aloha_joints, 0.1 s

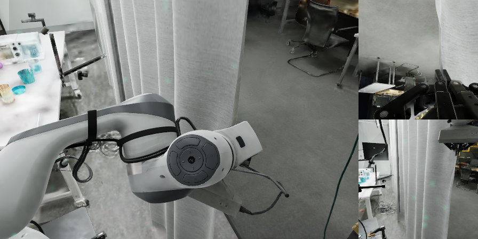R joints 37 -30 -56 -117 17 130 -59, 560 -172 541, 63 40 -67, -52 85 3, 3. Camera 201 -496 1027, 42 66 -62, 84 -54 0
[0.654, -0.522, -0.970, -2.045, 0.293, 2.262, -1.034, 0.04]

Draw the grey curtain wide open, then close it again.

[0.681, -0.542, -1.059, -2.002, 0.301, 2.227, -1.125, 0.00]
